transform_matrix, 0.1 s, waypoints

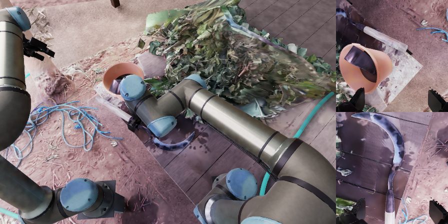R 283 62 244, 15 2 -99, -80 59 -10, 88. L 570 472 347, 5 -53 -85, 27 82 -50, 87. Camera -106 -32 1031, 47 -2 -88, -6 -100 -1
right matrix: -0.577 -0.804 0.146 0.283 -0.810 0.586 0.024 0.062 -0.105 -0.105 -0.989 0.244; gripper: 0.088
left matrix: -0.963 0.266 0.050 0.570 0.200 0.823 -0.531 0.472 -0.182 -0.501 -0.846 0.347; gripper: 0.087

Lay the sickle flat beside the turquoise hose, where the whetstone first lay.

done
